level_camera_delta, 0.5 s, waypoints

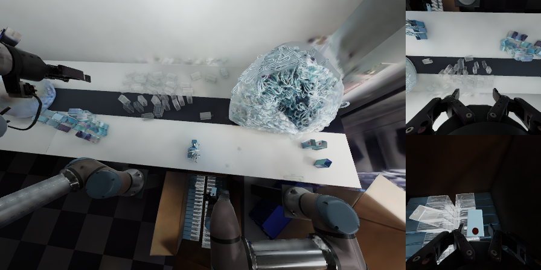R 35 1207 -146, 11 86 50, 98 -1 -21, 67. L -488 346 350, 6 88 48, -100 2 9, 88. Camera 1432, -5 95 32, 100 5 0

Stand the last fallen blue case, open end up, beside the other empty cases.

R499503500500500500435
